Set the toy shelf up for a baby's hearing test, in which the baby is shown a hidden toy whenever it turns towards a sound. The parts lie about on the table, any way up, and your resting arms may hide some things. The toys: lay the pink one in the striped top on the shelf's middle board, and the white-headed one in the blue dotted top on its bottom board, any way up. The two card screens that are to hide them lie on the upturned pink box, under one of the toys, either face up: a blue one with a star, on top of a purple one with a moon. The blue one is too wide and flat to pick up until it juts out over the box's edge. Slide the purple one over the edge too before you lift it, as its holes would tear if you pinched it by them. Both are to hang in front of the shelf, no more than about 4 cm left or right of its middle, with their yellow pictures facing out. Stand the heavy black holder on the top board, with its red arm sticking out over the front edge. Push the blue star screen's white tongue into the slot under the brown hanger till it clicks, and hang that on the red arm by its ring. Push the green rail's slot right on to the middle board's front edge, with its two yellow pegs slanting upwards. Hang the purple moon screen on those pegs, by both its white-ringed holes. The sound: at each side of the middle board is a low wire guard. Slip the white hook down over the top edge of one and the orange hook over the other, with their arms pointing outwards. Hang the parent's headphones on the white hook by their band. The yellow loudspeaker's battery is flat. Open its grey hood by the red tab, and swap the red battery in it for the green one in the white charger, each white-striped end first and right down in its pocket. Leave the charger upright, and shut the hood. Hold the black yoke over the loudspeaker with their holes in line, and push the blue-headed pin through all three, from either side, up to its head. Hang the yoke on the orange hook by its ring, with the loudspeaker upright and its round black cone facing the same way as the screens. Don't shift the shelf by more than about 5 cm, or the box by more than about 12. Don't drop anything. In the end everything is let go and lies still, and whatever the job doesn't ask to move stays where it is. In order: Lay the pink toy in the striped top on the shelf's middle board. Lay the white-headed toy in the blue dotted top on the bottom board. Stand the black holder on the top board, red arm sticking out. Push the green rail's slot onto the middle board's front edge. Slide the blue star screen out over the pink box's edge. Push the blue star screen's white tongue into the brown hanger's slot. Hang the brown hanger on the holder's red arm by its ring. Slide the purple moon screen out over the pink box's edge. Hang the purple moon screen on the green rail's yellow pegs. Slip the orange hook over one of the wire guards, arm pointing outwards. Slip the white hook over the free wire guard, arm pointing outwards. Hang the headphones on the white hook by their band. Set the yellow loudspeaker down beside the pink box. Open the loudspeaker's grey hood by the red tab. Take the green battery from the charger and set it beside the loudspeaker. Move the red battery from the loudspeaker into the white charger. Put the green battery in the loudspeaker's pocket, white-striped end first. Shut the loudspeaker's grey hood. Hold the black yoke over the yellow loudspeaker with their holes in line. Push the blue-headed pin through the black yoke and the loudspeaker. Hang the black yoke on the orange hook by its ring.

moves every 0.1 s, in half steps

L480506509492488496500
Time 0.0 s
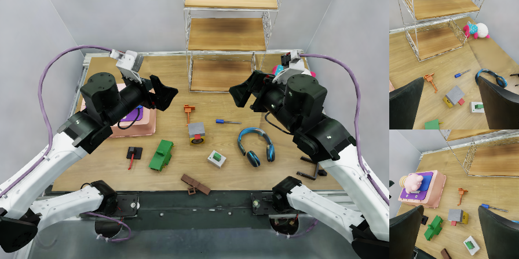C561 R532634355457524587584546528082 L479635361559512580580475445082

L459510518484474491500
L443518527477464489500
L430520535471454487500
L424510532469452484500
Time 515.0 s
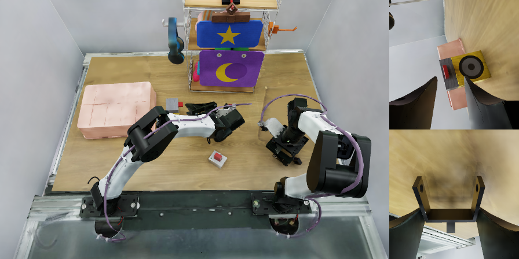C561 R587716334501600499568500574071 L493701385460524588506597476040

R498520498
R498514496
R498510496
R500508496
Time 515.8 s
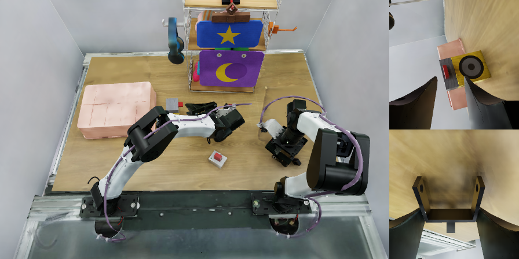C561 R587718334501600499568500574071 L493701385460524588506597476040

R498502498
hold
hold
hold
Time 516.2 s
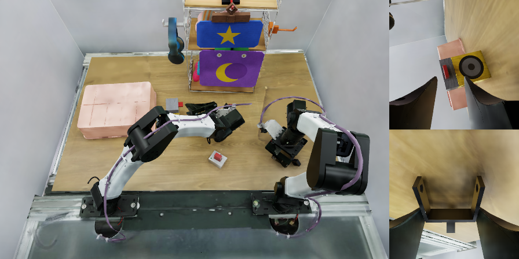C561 R587719333501600498568501574071 L493701385460524588506597476040

R500500500500500500514
R500500500500500500511
R500500500500500500511
hold
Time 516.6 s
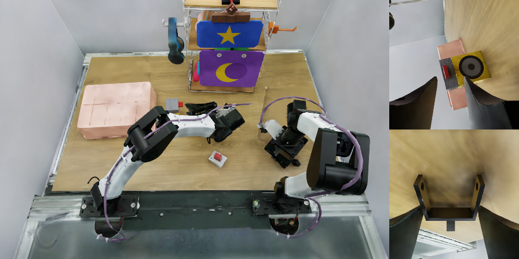C561 R587719333500600498567501574081 L493701385460524588506597476040

hold
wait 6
R498482508504500500500 L502496494494506490500
R495464516506498498500 L506490490491512480500
R493450516 L511492487485518471500
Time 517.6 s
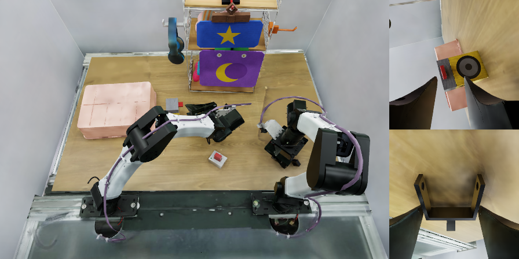C561 R587718333500600498567501574081 L493701384463529588509596473040

R491438520506500498500 L515490483484522467500
R487428515502506500500 L519494485482522463500
R484424507498512500500 L519506487480524463500
R488436499496528502500 L517512483478526463500
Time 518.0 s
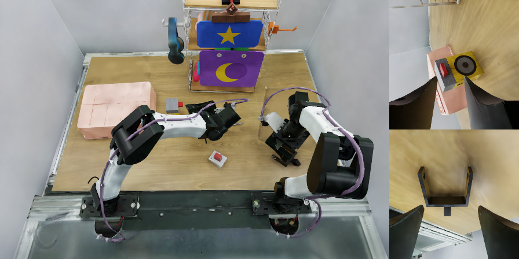C561 R586710337501600500568499573081 L495700382476541588521591464040

R492450492498542502500 L515514481478528461500
R495462488498554502500 L517508479478530457500
R492468490498560502500 L521502479476530455500
R494466496500564500500 L521500481476530453500
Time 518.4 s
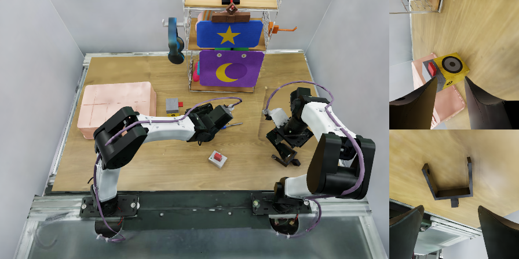C561 R585706336500600498582501558081 L497700377496554584531581450040

R496468500502564500500 L519500483476530451500
R496470500502564500500 L517506483474532453500
R496472500500566502500 L519506481474532453500
R494472502500566502500 L527506481476534451500
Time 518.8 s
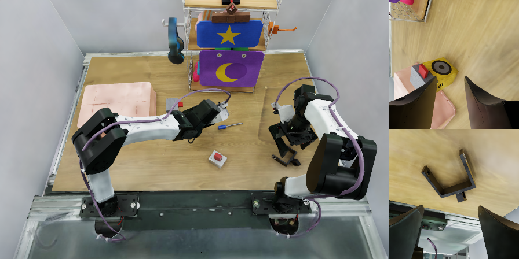C561 R585703336499600499594501533081 L497700374517563576540565436040

R492472504500566500500 L531504479476534451500
R490476504500566500500 L535506480476534449500
R490476502500566500500 L539504480476534449500
R492476504500566500500 L543504480477534447500
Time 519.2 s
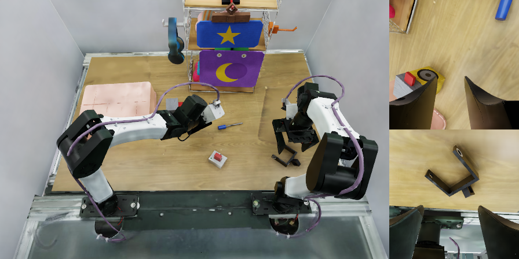C561 R584702336498600499600502506081 L500701371539567564543548423040

R494476504500566500500 L547506480477534447500
R494476506502566500500 L555516483475534447500
R494476506502566500500 L559524483473534447500
R492474508502566500500 L569520487475534445500
